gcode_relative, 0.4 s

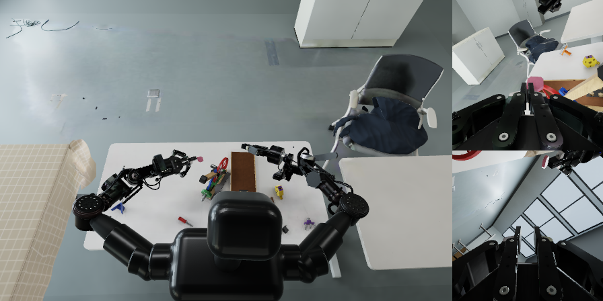R 487 -80 342, 43 88 -21, -56 44 71, 20. L 458 150 274, 51 -82 -27, -84 -39 -38, 5. Camera -134 13 1267, 54 -1 -84, 1 -100 2

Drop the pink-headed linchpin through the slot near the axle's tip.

T1 G91 G1 X0.4 Y-0.6 Z-0.5 A-0.2 B0.0 C-0.1 S19.3
T2 G91 G1 X33.2 Y-56.8 Z60.5 A-11.6 B-7.5 C0.7 S0.0
